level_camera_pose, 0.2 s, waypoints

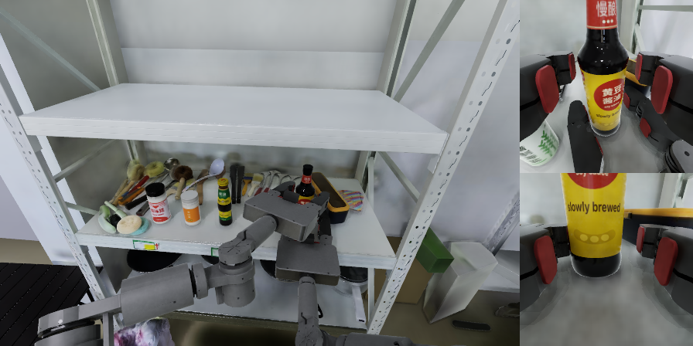R 176 592 727, 15 2 99, 99 1 -15, 106. L 170 486 711, 48 26 84, 86 6 -51, 106. Base. Camera 625, 1 50 87, 100 -1 0
R544648432515502599599501485106 L542622428548526584586506449106 B500500500

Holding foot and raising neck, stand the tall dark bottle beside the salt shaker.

L542620427549526584585506448106
